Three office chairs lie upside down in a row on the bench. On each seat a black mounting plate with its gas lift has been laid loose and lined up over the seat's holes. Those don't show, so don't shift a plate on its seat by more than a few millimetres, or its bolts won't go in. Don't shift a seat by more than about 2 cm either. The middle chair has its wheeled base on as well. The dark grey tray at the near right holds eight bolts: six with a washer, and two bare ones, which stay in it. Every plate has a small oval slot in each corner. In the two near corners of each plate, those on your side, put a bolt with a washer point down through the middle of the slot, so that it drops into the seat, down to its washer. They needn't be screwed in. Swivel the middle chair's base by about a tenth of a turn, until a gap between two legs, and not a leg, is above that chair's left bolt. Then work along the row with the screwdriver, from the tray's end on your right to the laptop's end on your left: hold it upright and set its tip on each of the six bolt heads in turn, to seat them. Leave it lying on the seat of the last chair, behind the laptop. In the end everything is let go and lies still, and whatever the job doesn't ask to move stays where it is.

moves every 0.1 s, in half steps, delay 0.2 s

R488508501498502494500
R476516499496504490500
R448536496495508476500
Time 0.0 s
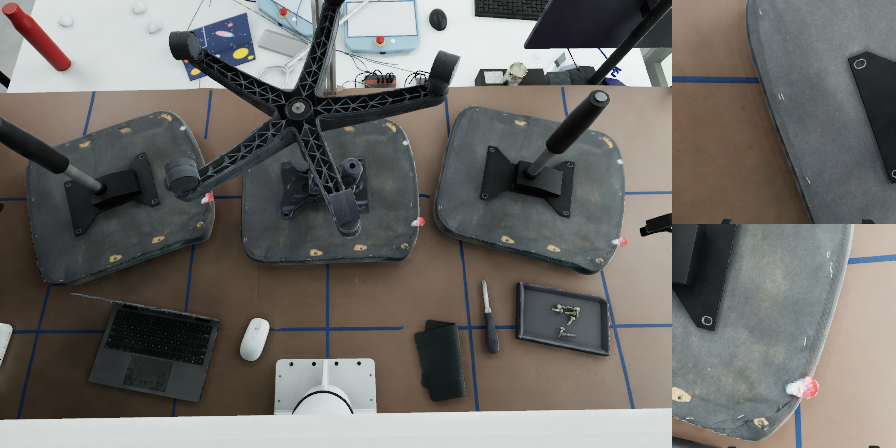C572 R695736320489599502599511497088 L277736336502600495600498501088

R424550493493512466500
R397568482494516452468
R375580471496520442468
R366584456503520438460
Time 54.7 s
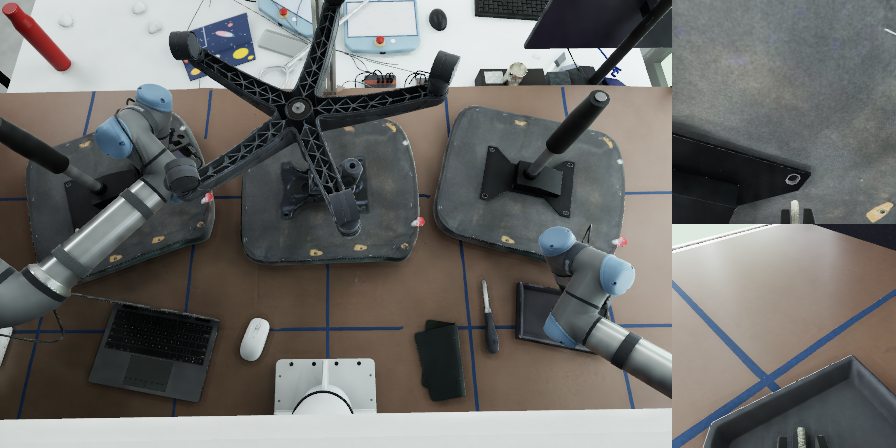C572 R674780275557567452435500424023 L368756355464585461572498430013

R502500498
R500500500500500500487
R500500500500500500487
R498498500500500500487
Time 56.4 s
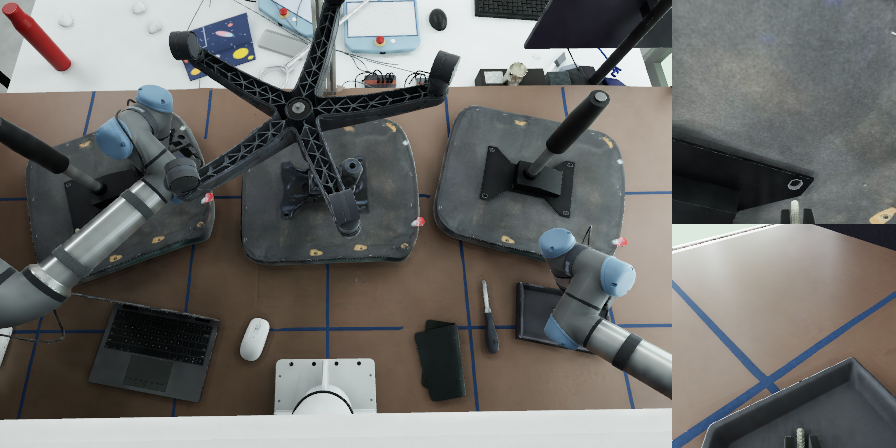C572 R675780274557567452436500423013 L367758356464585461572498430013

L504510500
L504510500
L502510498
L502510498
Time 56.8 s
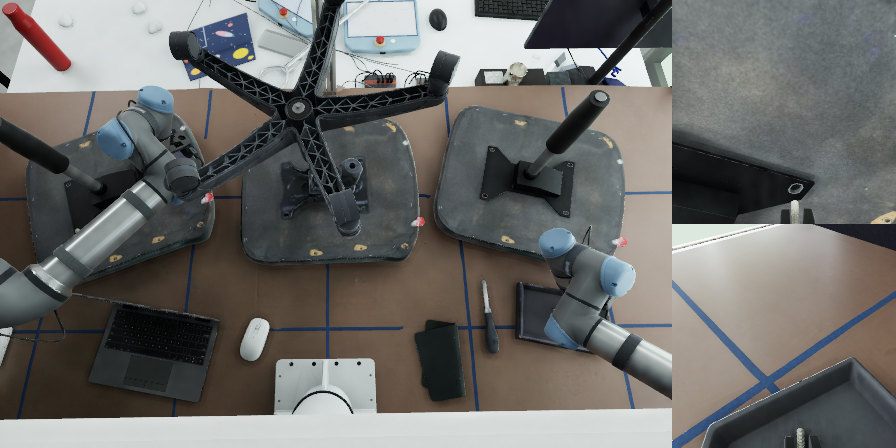C572 R675780274557567452436500423013 L367758356464585461572498430013

L502510498
L502510498
L502512498
L502512498
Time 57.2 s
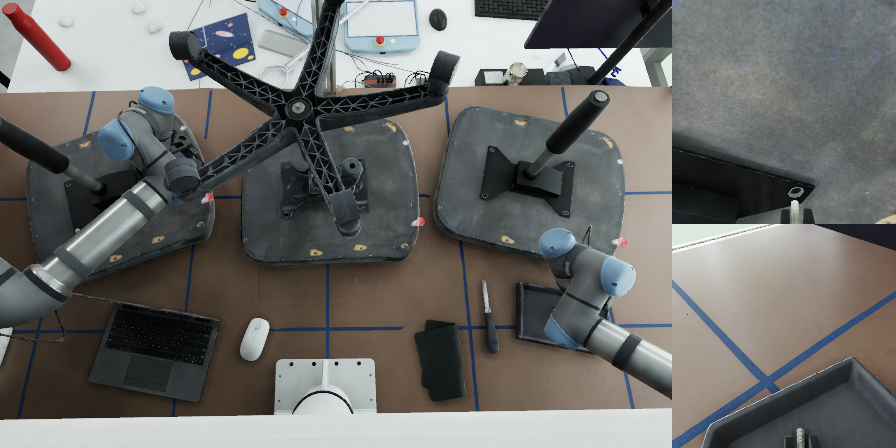C572 R675780274557567452436500423013 L367759356464585461572498430013

L502512498
L502512498
L502510498
L502510498
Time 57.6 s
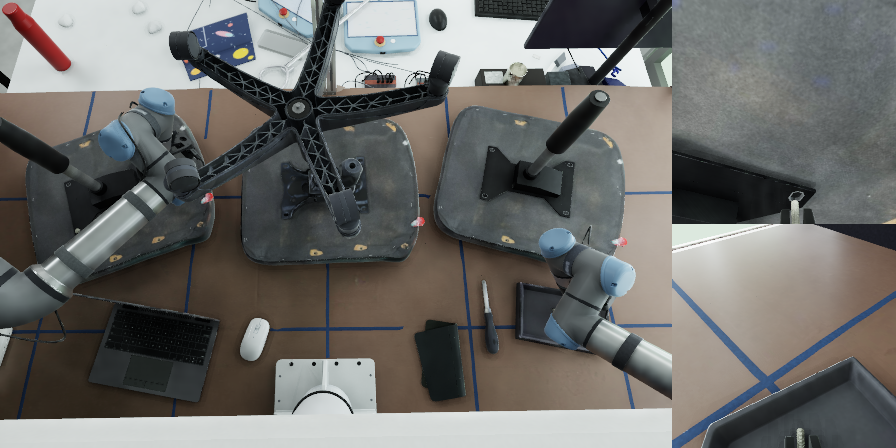C572 R675780274557567452436500423013 L367760356464585461572498430013

L502510498
L502510498
L502512498
L502512498
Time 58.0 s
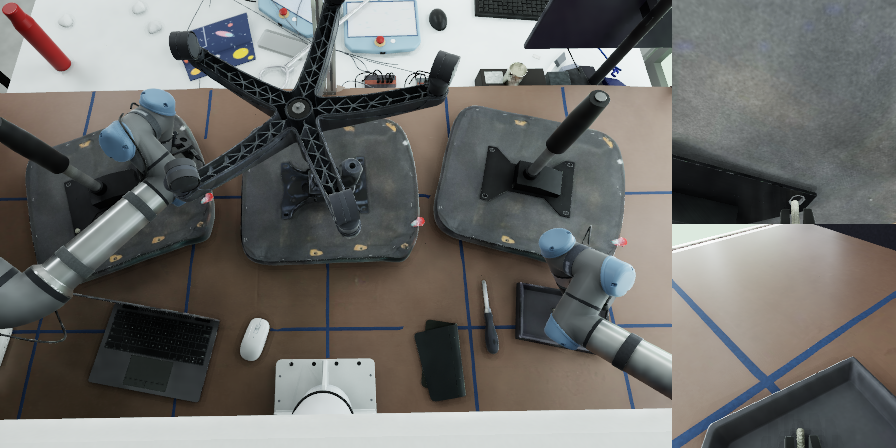C572 R675780274557567452436500423013 L367761356464585461572498430013

L502512498
L500500500
hold
L500498498
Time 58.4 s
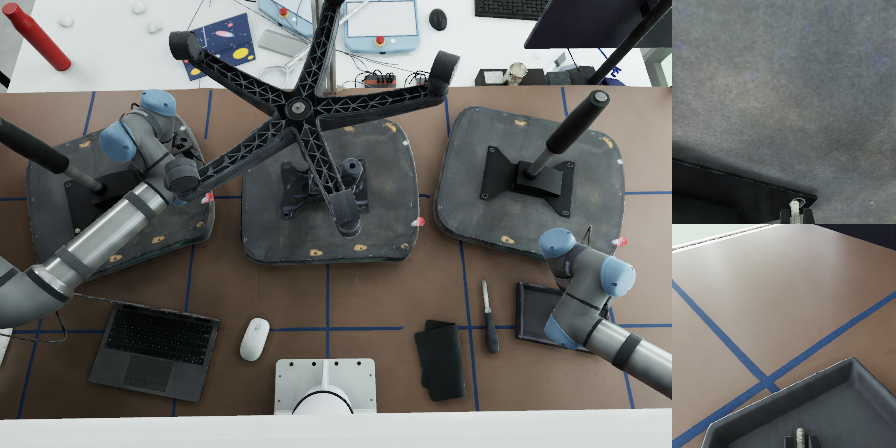C572 R675780274557567452436500423013 L367762356464585461572498430013

L500496498
L500494498
L500494500
L500496500
hold
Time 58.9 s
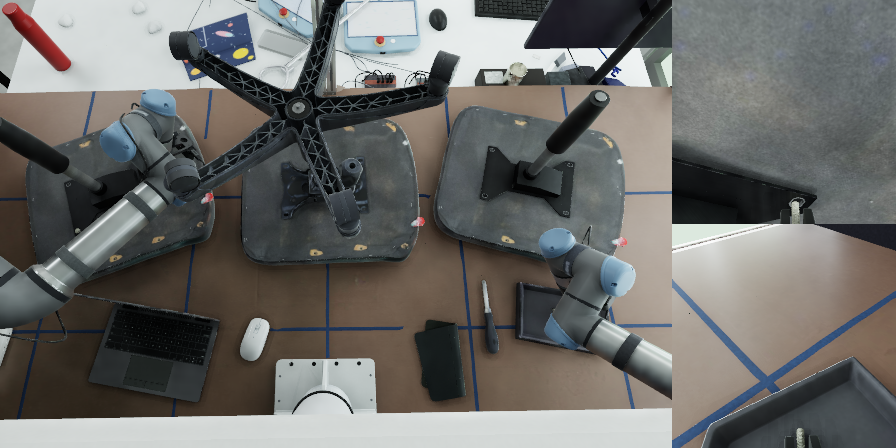C572 R675780274557567452436500423013 L367761356464585461572498430013

hold
hold
L502498498
L502498498
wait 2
L500504498
L500506498
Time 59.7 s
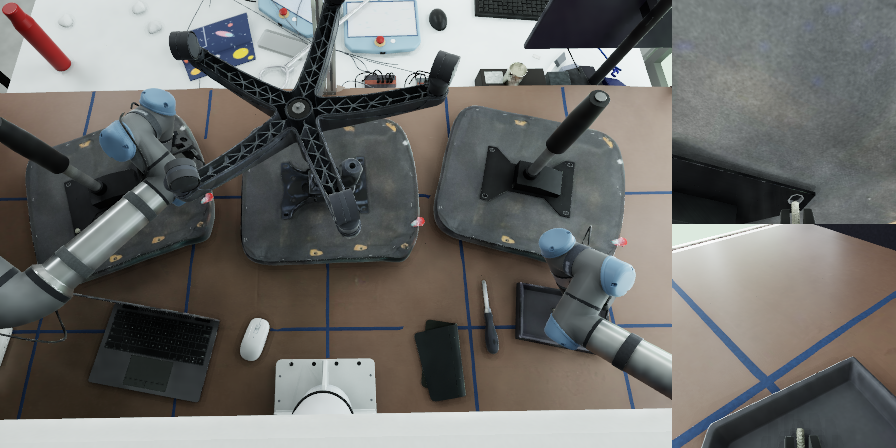C572 R675780274557567452436500423013 L368761356464585461572498430013

L500506498
L500508498
L500510498
L500510498
L498510498
L498512498
L500510498
L500510498
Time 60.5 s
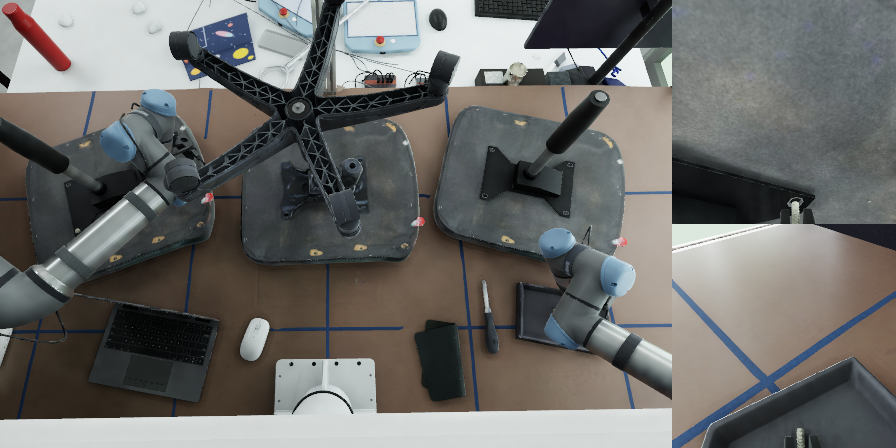C572 R675780274557567452436500423013 L368761356464585461572498430013

L500512498
L500510498
L500508498
L500506498
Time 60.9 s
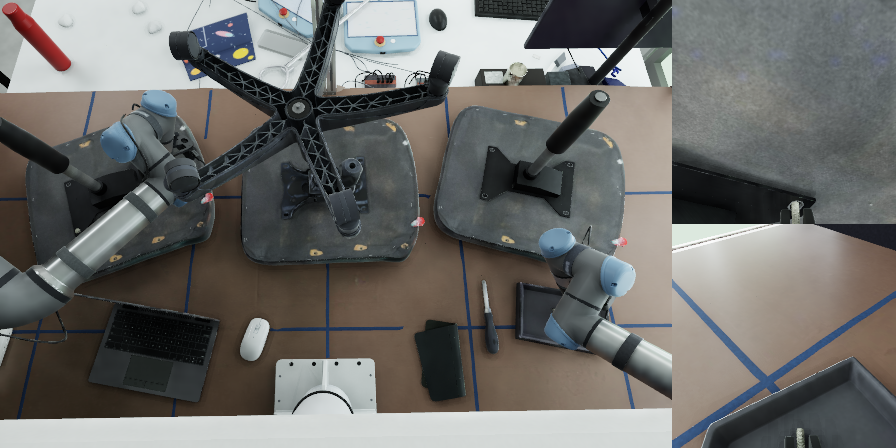C572 R675780274557567452436500423013 L368762356464585461572498430013

L500506498
L500504498
hold
hold
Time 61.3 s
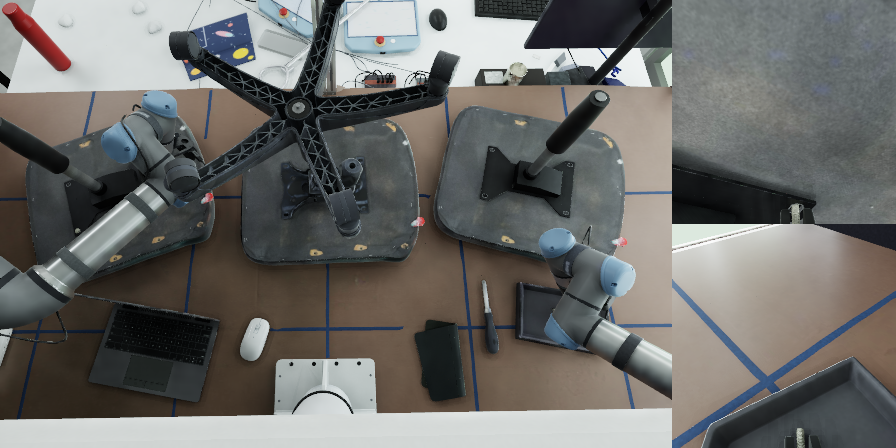C572 R675780274557567452436500423013 L368763356464585461572498430013

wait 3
R500496500
R500492500
R498474502 L500500500500500500514
R496456504 L500498500
R493430522498496508490 L500498500500500500508
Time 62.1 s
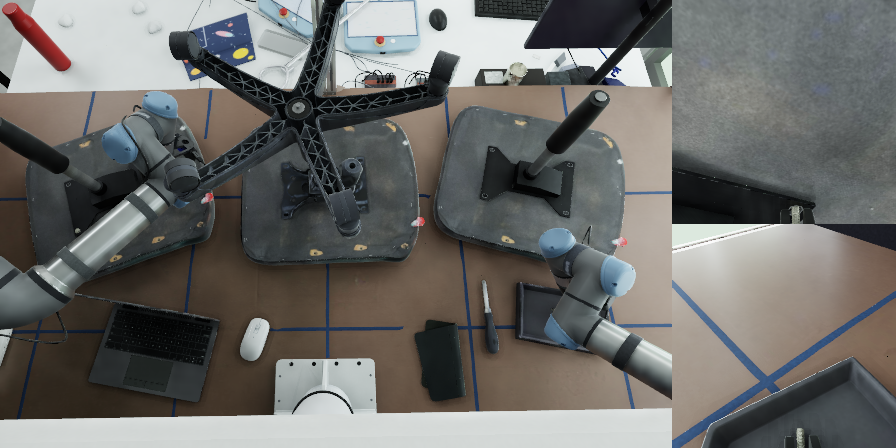C572 R675780274557567452436500423013 L368763356464585461572498430013

R488410539499492516490 L500498500500500500509
R481398573497482534490 L500494502500500500505
R474392599498474550490 L502490504500500500495
R471396627499466566490 L506476508
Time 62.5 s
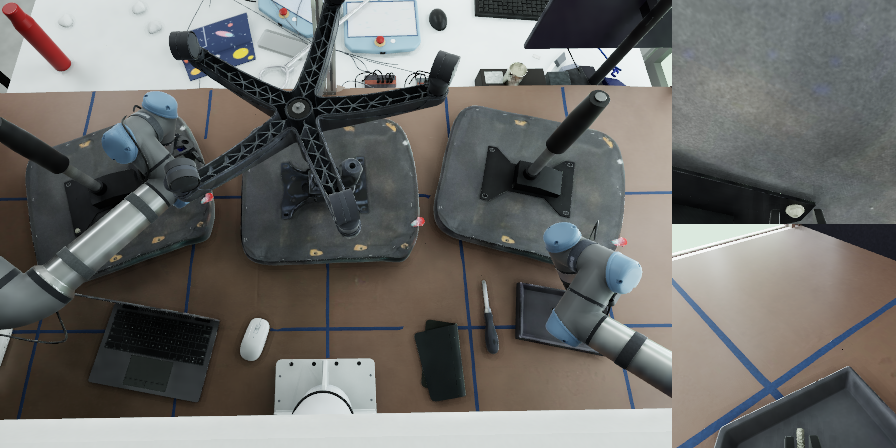C572 R673771277555569453438497422013 L368763356464585461572498430023

R468402647499458580490 L511464514
R469414661504454588490 L521442517502500498500
R471424667506452592490 L527426519504500496500
R475438669512450596490 L548426502509500486500
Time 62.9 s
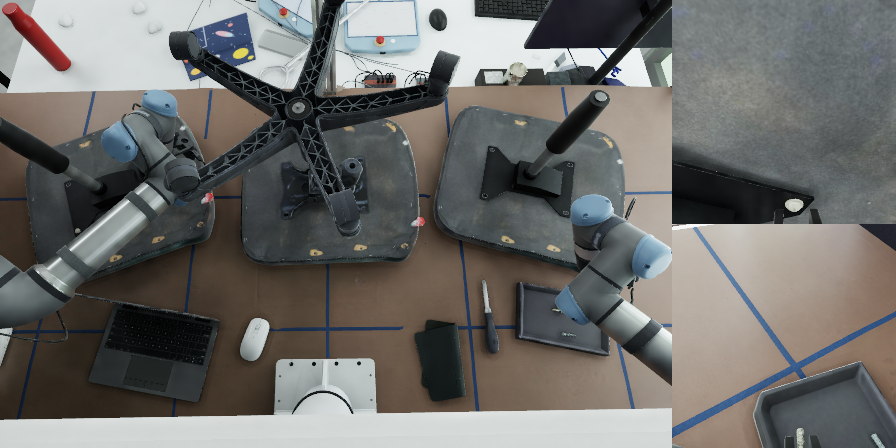C572 R670760290542580458450482416013 L368761356464584460572498430021

R481448669514452595490 L567428483513500475500
R485454665520452595490 L596450448522502459500
R489458663524454595490 L617470415528502447500
R491460659528454595490 L639486386535504436500
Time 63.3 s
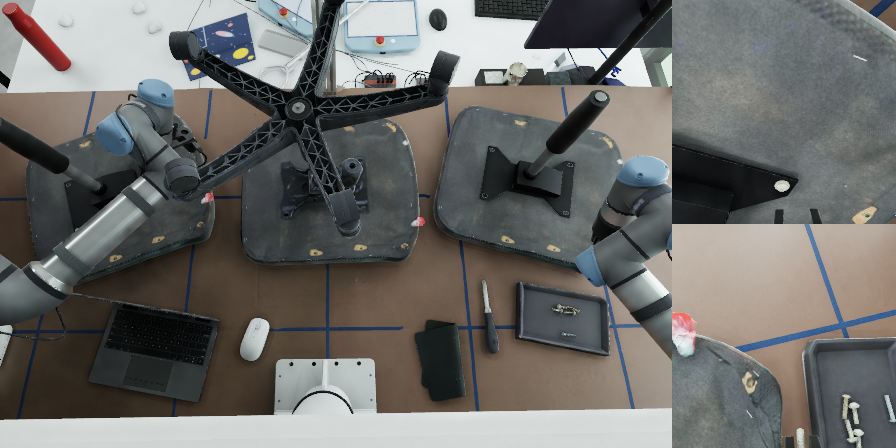C572 R667753310515593466477470407013 L373753356468587463571497430021

R492458654532456597490 L656496363537504430500
R494468642534460591490 L664498347539506426500
R494474632536464587490 L667494339539506424500
R493500608533470573490 L669488335537506426500
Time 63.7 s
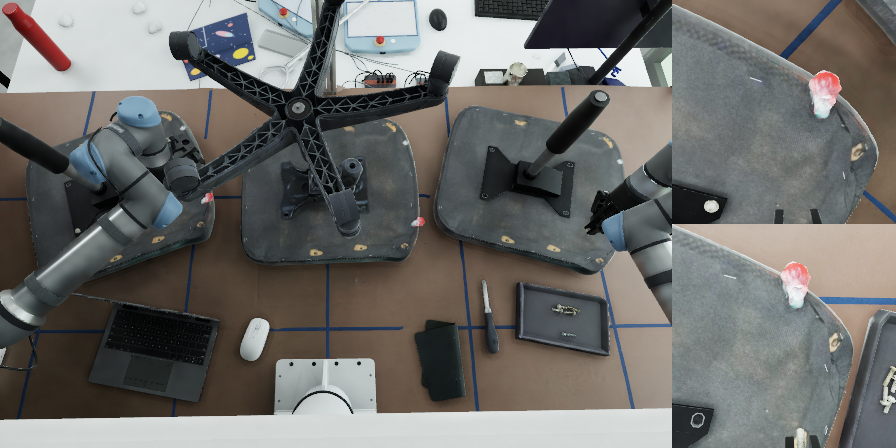C572 R665748331478595476509478403013 L391752343494597479568489428021

R492522588528476559490 L671482333537506430500
R492544558520484539490 L662476347534504441500
R494560536513490525490 L650474362532504449500
R495556518507494514490 L624474391524502461500
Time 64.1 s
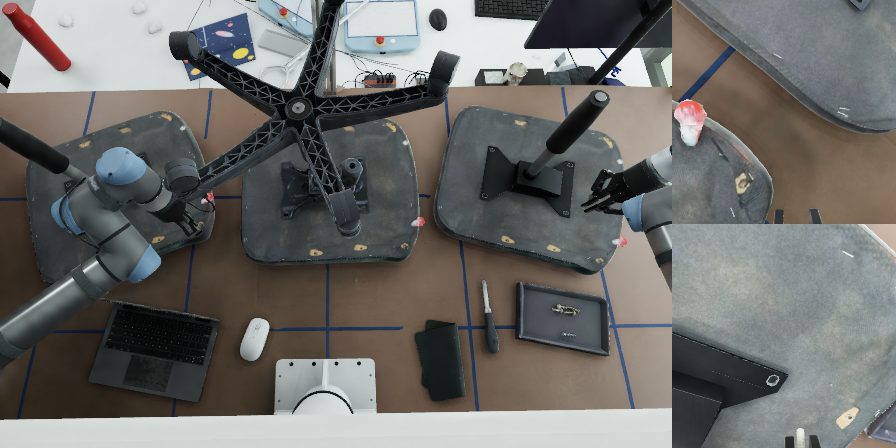C572 R664748343455588484524494403013 L409751326519598493563482424021

R494550506502498508490 L599478418519502471500
R496534502 L566484447513502481500
R496520500 L541490468508500490500
R498512500 L521494483504500494500
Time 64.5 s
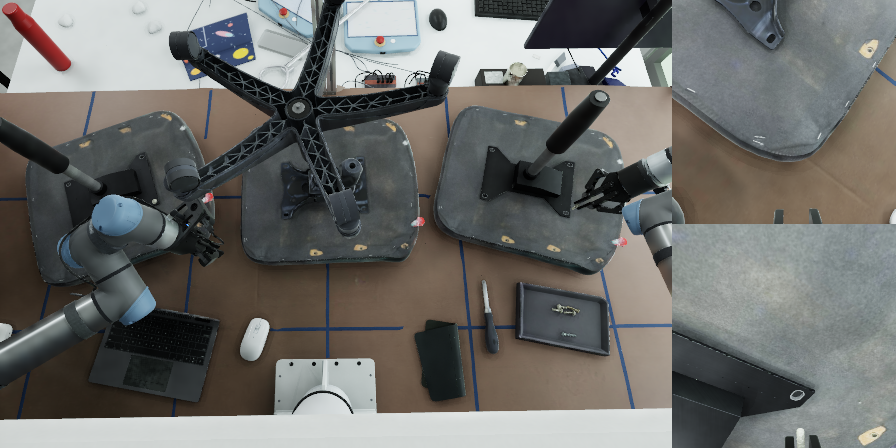C572 R664754346449585486527500404013 L424749312536593503558480421021

R498506500 L512496492
L506498496
hold
hold
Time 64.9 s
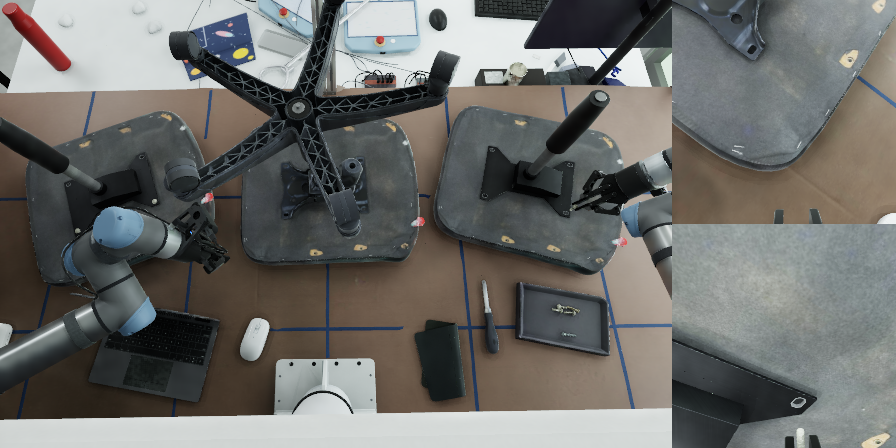C572 R664756346448584486527500404013 L428748309539592505557480421021

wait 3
R500502500
R502504500502500500490
R502504500504500500490
R502506500
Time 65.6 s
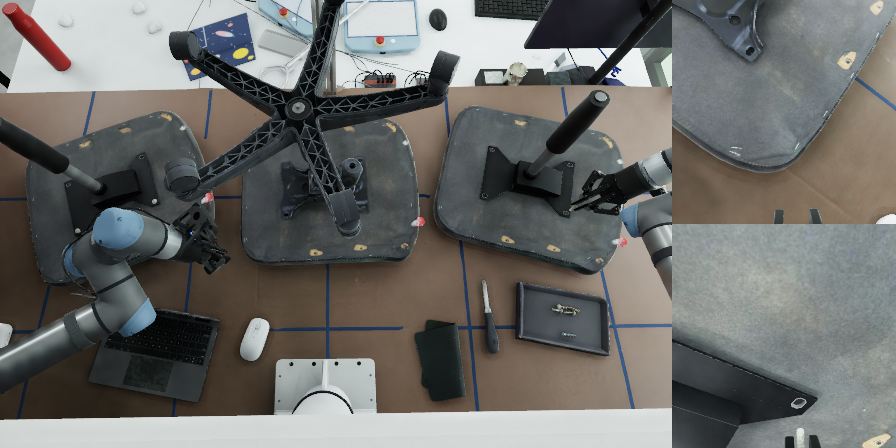C572 R663756346448584486527500404013 L428748309540592505557480421021

R502508500506500500490
R504508500
R504510500
R504508498504500502490
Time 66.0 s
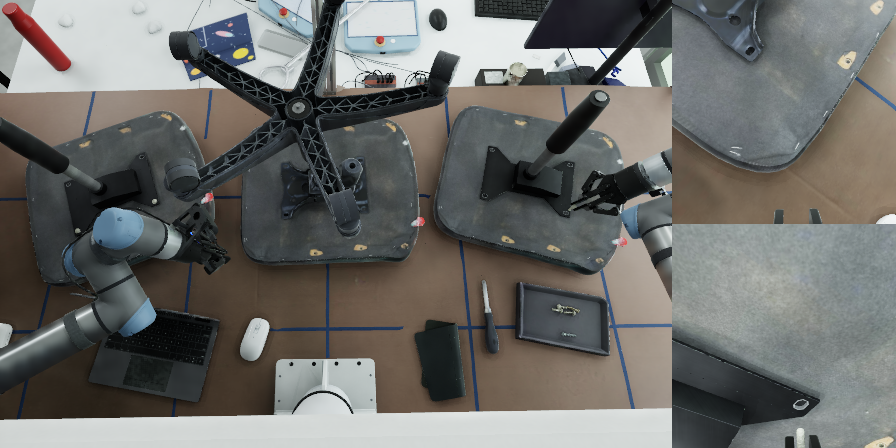C572 R663757347448585487527502404013 L428748309539592505557480421021

R504508498
R504508500
R502506500
R502506502
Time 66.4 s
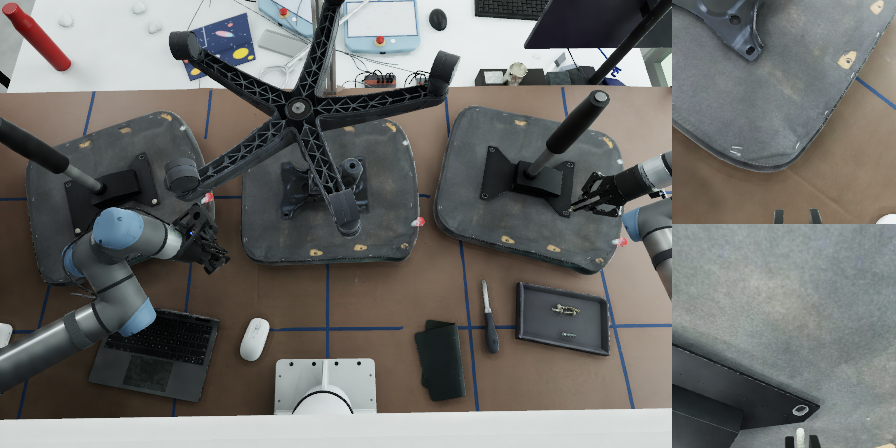C572 R664758346448585488527503404013 L428748309539592505557480421021

R502508500
R502508500
R502508500
R502506500
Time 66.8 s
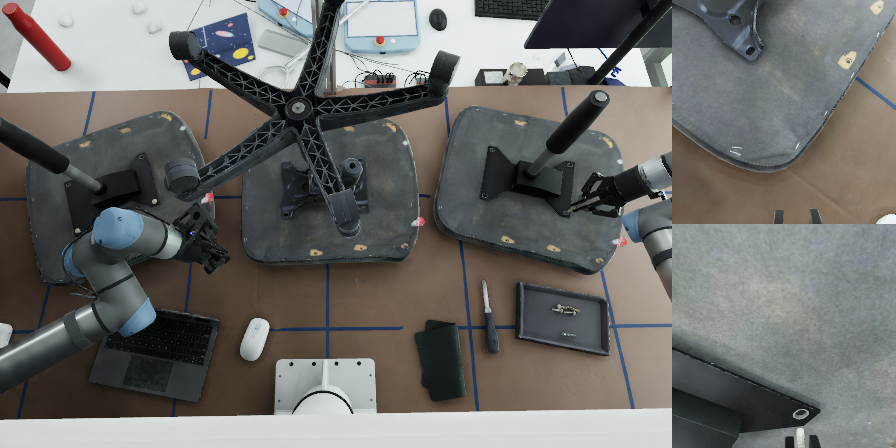C572 R664759346448584489527504404013 L428748309539592505557480421021

R502506502
R502506502
R502508500
R502508500
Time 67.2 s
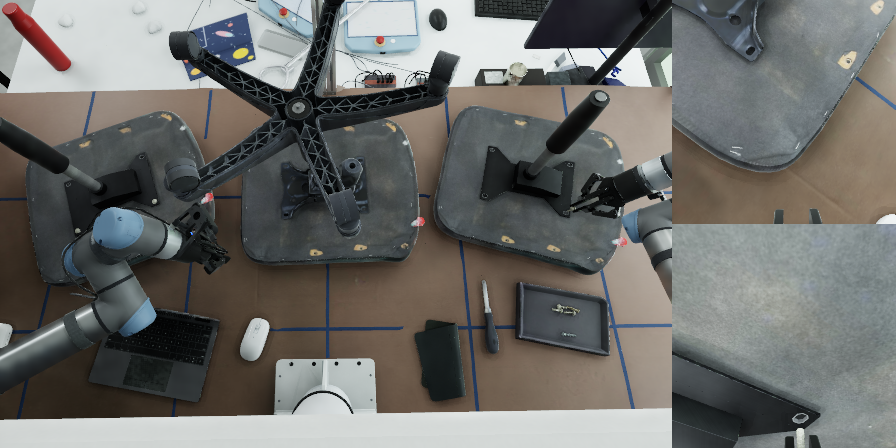C572 R664760346447584489527504404013 L428748309539592505557480421021

R500508500
R500508500
R500508500
R500508500
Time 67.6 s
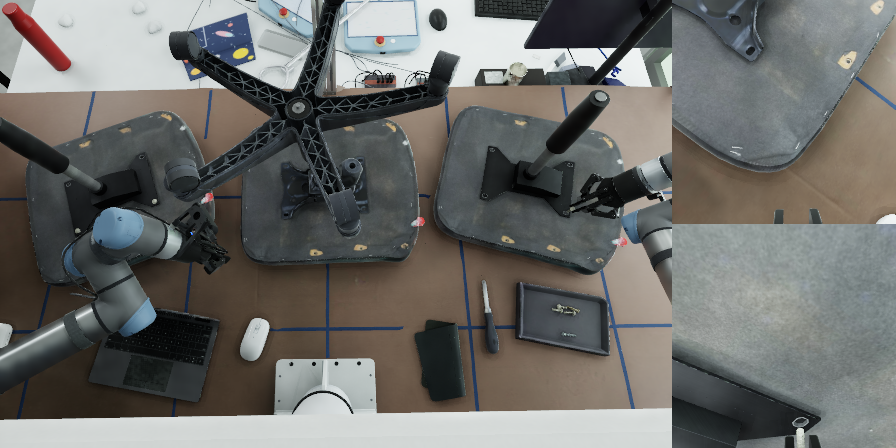C572 R664761346447584489527504404013 L428748309539592505557480421021

R502508500
R502508500
R502508500
R500508502
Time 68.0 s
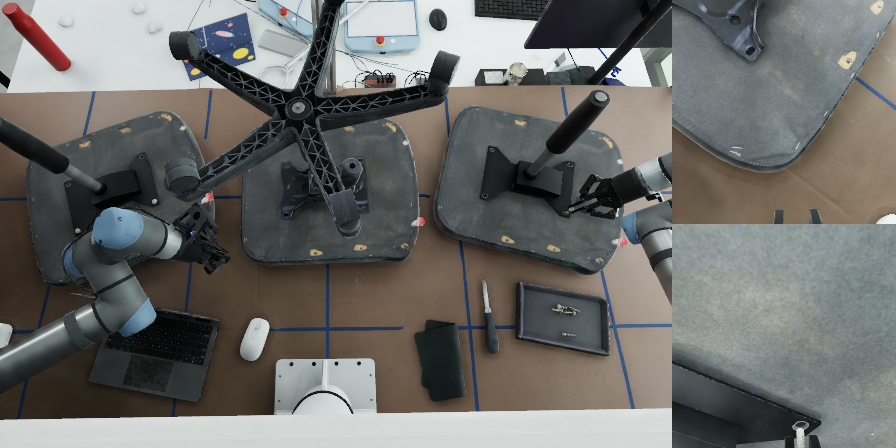C572 R664762346447584489527504404013 L428748309539592505557480421021

R500508502
R500508502
R500508500
R502508500
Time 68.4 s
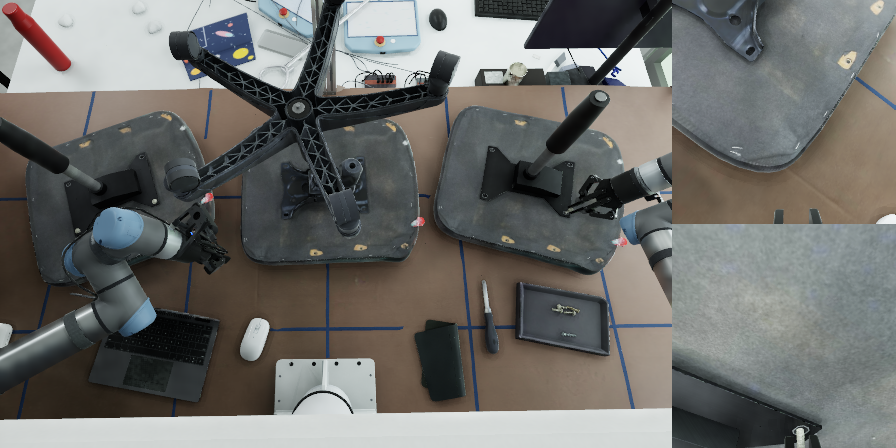C572 R664762346447584489527504404013 L428748309539592505557480421021

R502506500
R502504500
hold
hold
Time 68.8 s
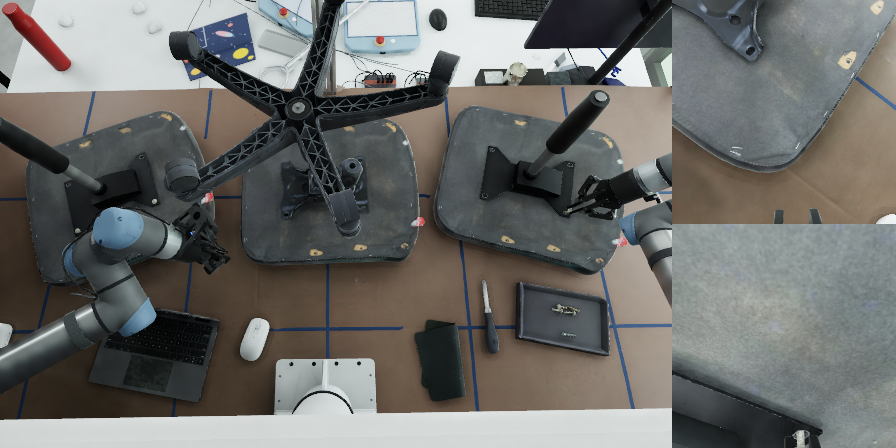C572 R664763346447584489527504404013 L428748309539592505557480421021

hold
hold
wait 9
R498500500500500500514
hold
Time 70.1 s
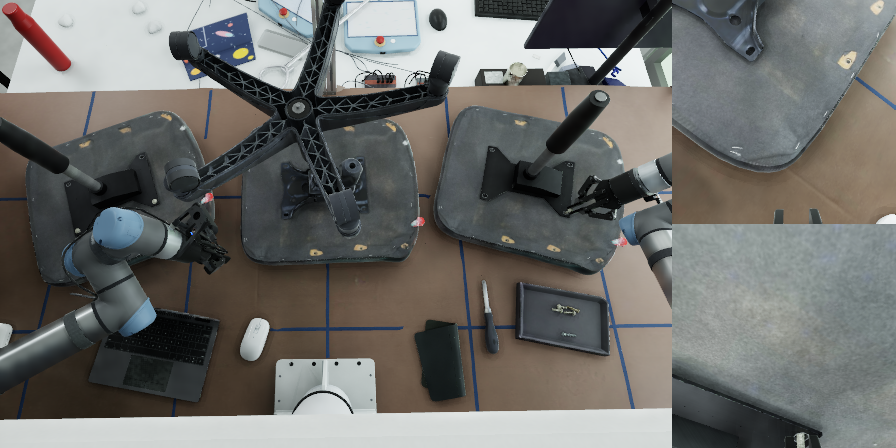C572 R664764346448584489527504404013 L428748309539592505557480421021

R500500500500500500508
R500500500500500500508
R502496500
R502492500500500500494
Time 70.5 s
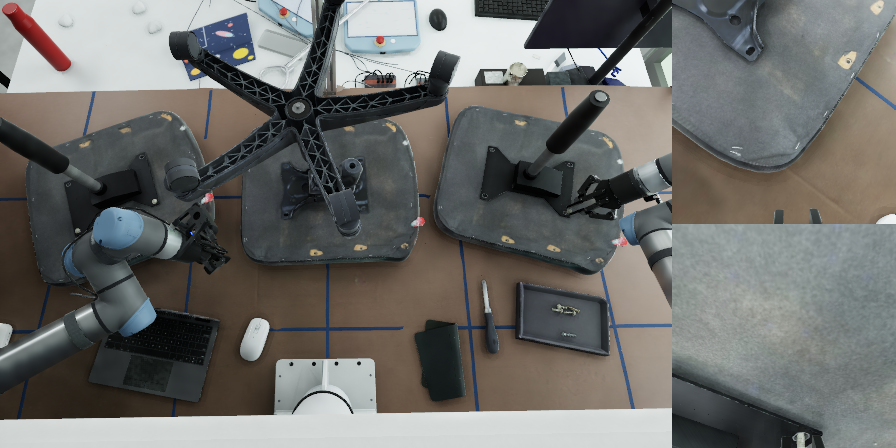C572 R664764346448584489527504404023 L428748309539592505557480421021

R508480502
R514468501
R522448503500500498500
R526432503
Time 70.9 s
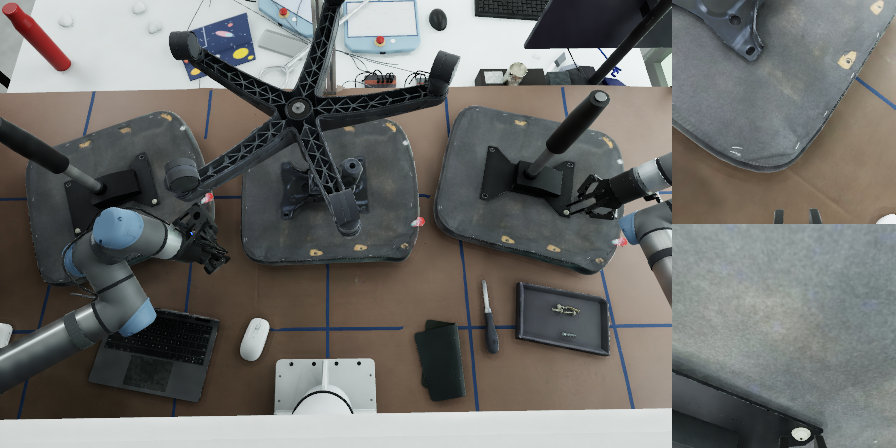C572 R664763347448584489527504404021 L428748309539592505557480421021

R520428491495502486500
R511428478491502476500
R488450452486506455492
R467472431481508439492
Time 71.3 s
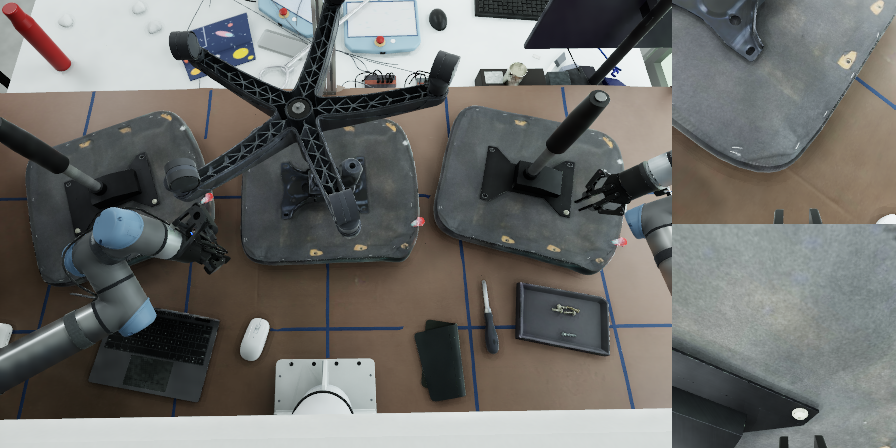C572 R667756347449585488527503404021 L428748309539592505557480421021

R446496408481512423492
R431514391482514411490
R425522377486516403500
R420526367490518398500
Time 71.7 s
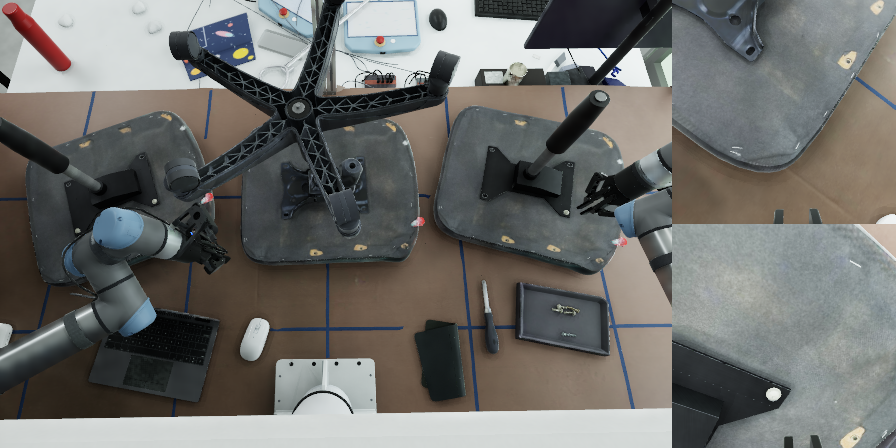C572 R663752340469594483524490403014 L428748309539592505557480421021

R420528357498520398500
R420528347504520396500
R421530337512520397500
R423532329516520399500
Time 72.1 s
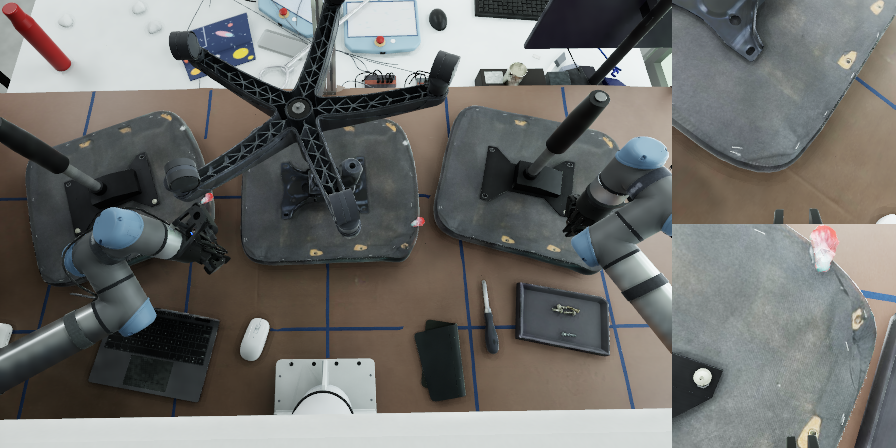C572 R652756322514597478507477403011 L428748309539592505557480421021

R429538323522518403500
R434542319528516409500
R447546336529512421500
R456548354527508433500
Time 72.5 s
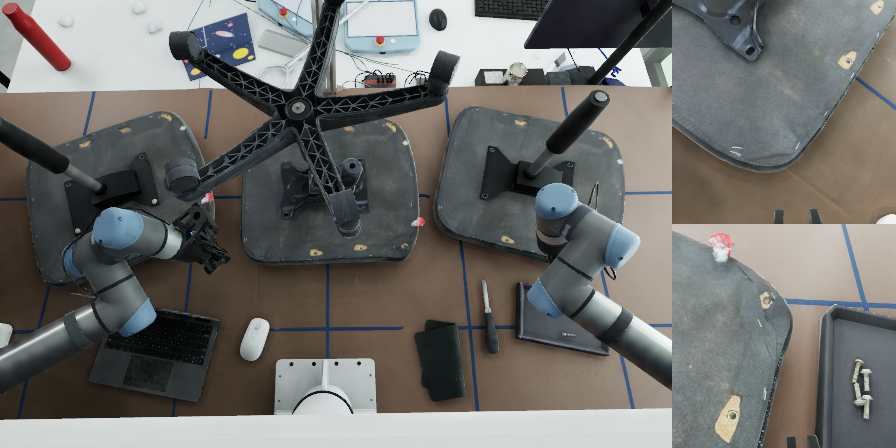C572 R644760304546586480492482402011 L428748309539592505557480421021

R470544393522504453500
R479538425515502467500
R488528454509500482500
R495518474506500490500
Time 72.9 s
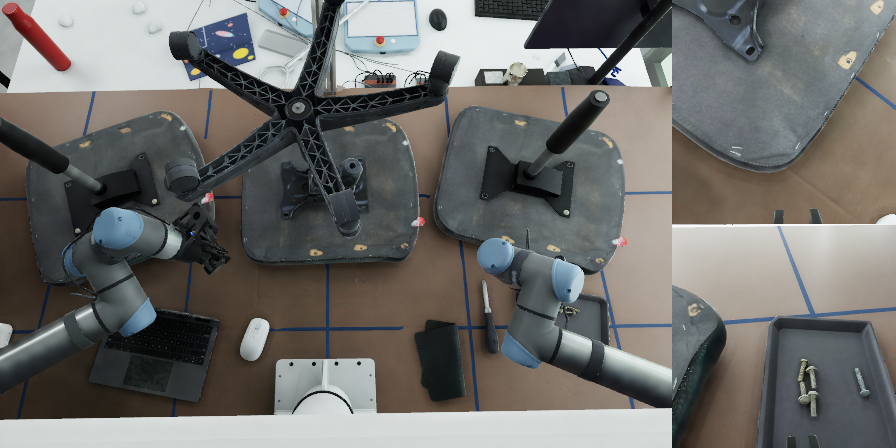C572 R638766287569571486484496401011 L428748309539592505557480421021

R499510486502500494500
R500504494
R502502498
hold
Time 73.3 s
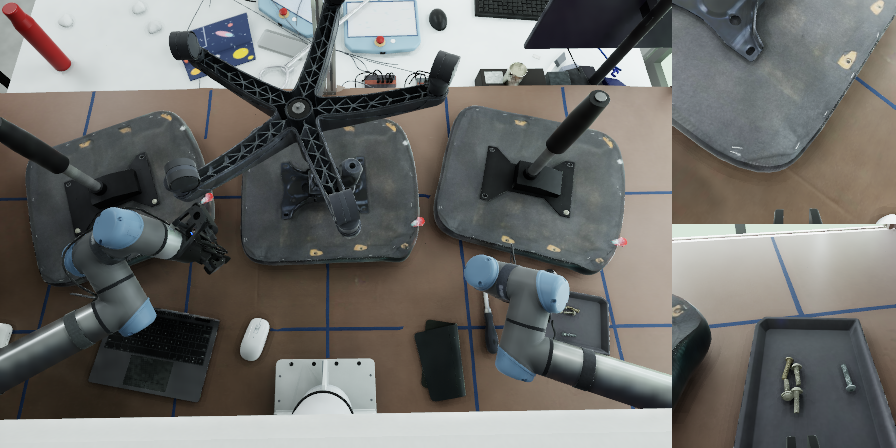C572 R637769282573568488484500401011 L428748309539592505557480421021

hold
hold
hold
hold
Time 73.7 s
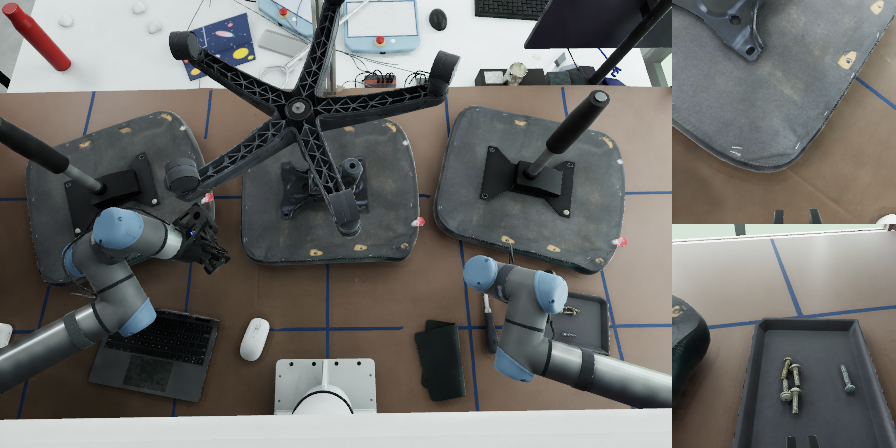C572 R637769282573567488484500401011 L428748309539592505557480421021

hold
R506504498
R514510497
R532520495
R548530492
R560536490
R568542489502498500500
R568544489
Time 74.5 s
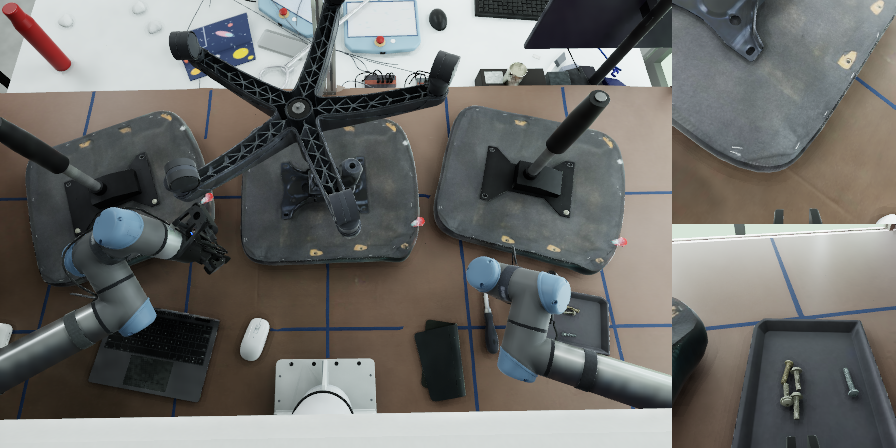C572 R640771282573567488484500401011 L428748309539592505557480421021

R568544489
R558540492
R550536492
R534528495
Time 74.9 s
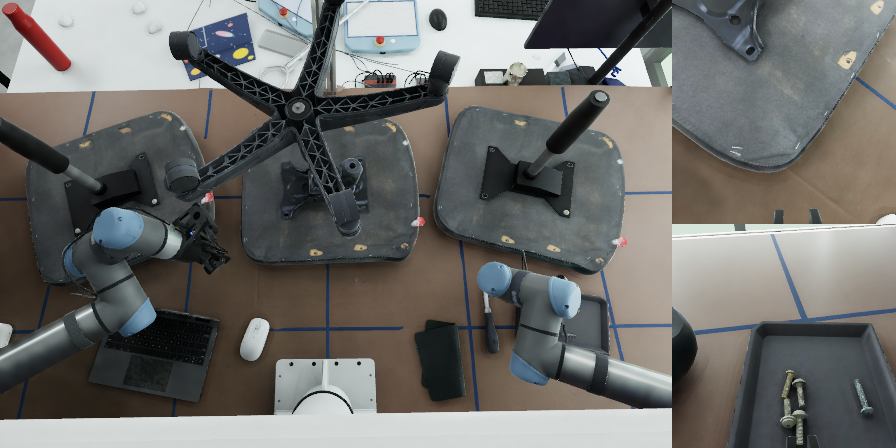C572 R648776281573567489485500401011 L428748309539592505557480421021

R524522495
R514514497
R508508498
R504504498500500500489
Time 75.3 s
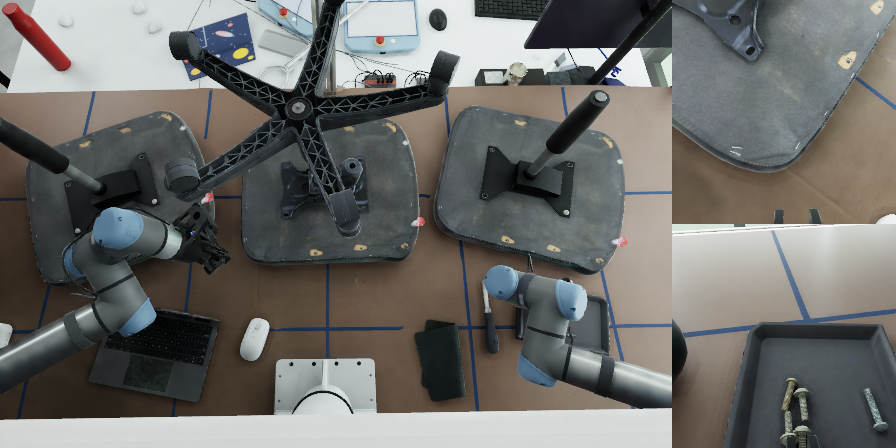C572 R652780280574567489485500401011 L428748309539592505557480421021

R504502498500500500489
R504500498498500500489
R504500498
R504500498498500500495
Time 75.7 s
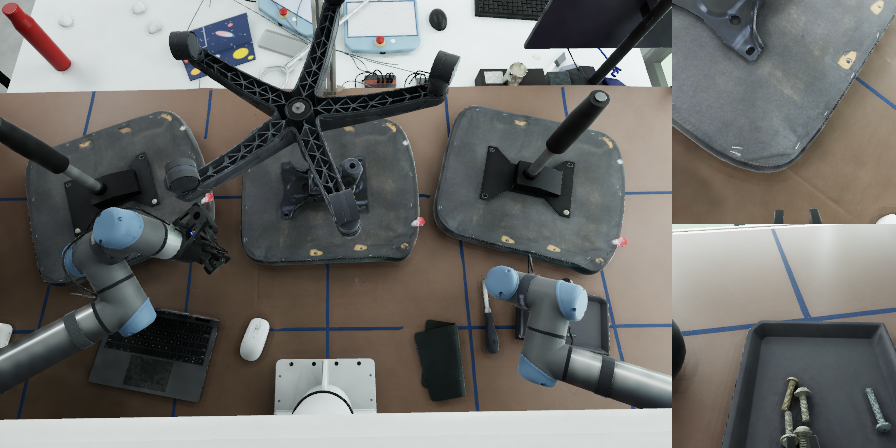C572 R653780280573567489485501401008 L428748309539592505557480421021

R504500498
R504500498
hold
hold
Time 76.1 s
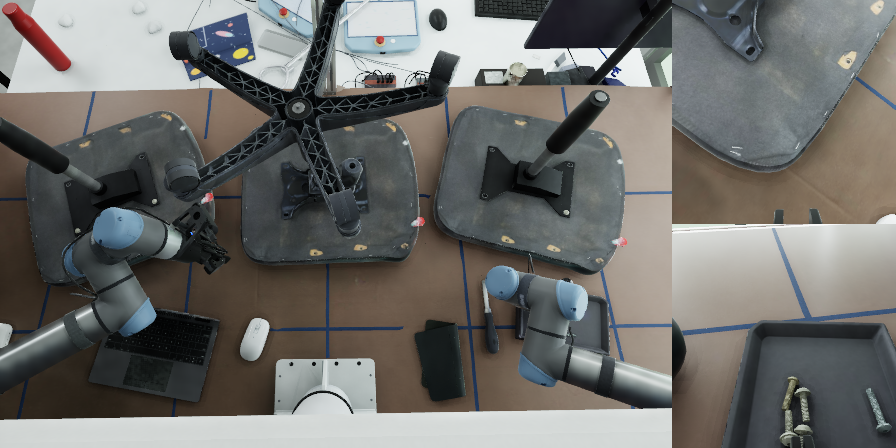C572 R653780280573567489485500401005 L428748309539592505557480421021

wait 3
R502496498
R502492498
R502480498
R500468498
R498460500
R496458500
R498466500
R498476500
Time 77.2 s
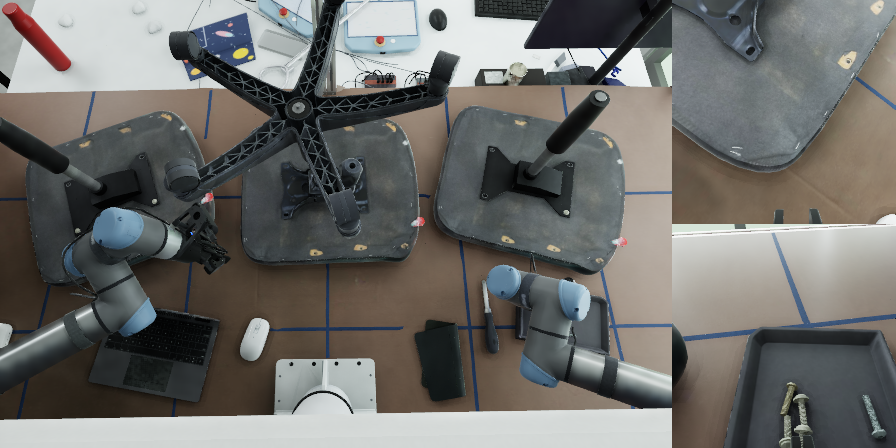C572 R653777280573567489485500401005 L428748309539592505557480421021

R500486500
R500492500
R500496500
hold
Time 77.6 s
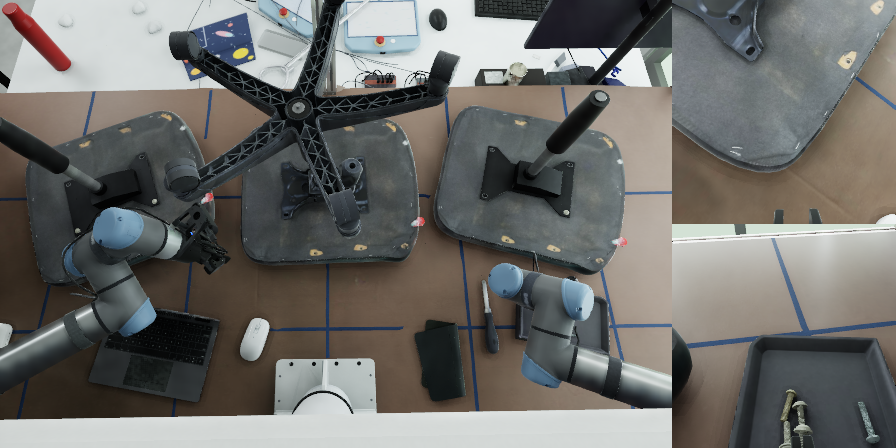C572 R652774280573567489485500401005 L428748309539592505557480421021

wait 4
R496492500
R492482498502502500496
R468470493506510504496
R444458490510520508496
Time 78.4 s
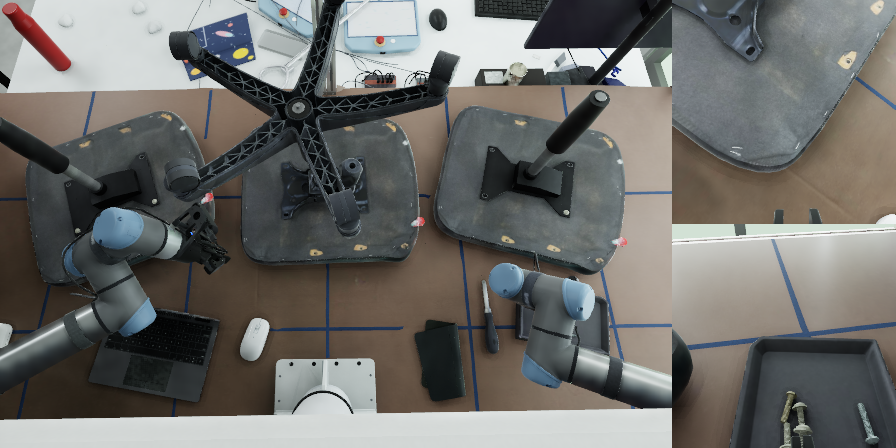C572 R652773280573567489485500401005 L428748309539592505557480421021

R399456480519536513496
R359456474525552519496
R322464465531566523496
R298472462533578527496
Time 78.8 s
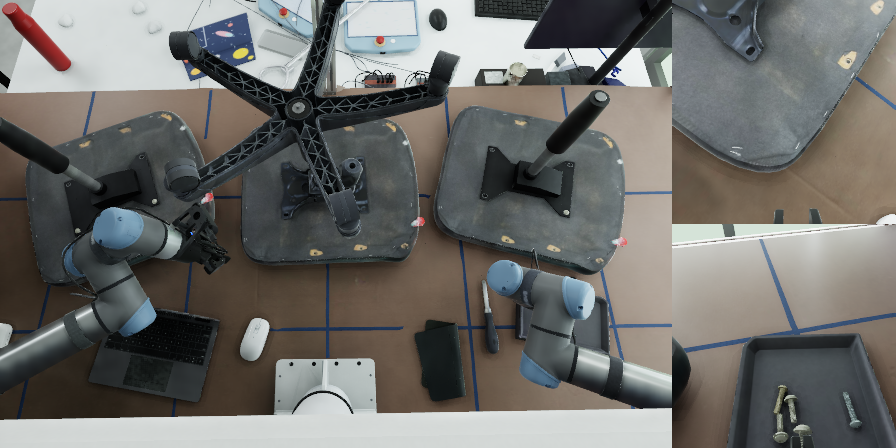C572 R646769279571569486478503403005 L428748309539592505557480421021

R282480461533584527496
R272484461533588527496
R266488464531590527496
R264490468531592527496
